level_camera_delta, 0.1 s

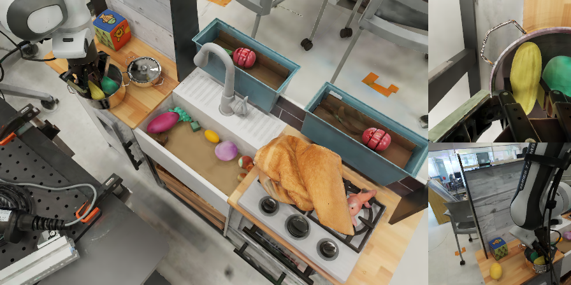R -326 711 511, -7 98 -18, 61 18 77, 32. Camera 766, 0 90 44, 100 0 0

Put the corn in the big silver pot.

R506510511503501501513
